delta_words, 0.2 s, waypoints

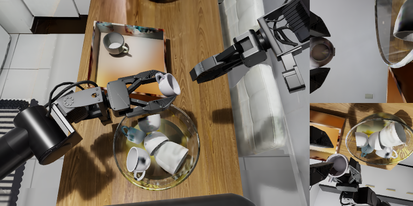R 115 491 274, -79 59 -18, -56 -80 -21, 30. L 43 521 255, 96 7 27, -27 -2 96, 61. Camera 714, 1 93 38, 100 -1 0

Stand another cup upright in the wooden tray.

R left 8 down 5 tipaway 1 close 1 L right 0 close 40
